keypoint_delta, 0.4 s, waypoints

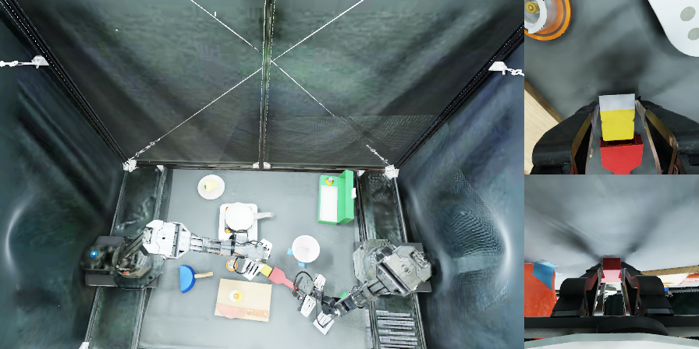R 152 1251 124, -63 67 38, -53 -1 -85, 22. L 18 1246 203, 0 100 1, 53 0 85, 35. Camera 1263, 2 90 43, 100 -3 0

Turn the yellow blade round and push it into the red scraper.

R500500500488500481511500518 L510497501480500468517499528
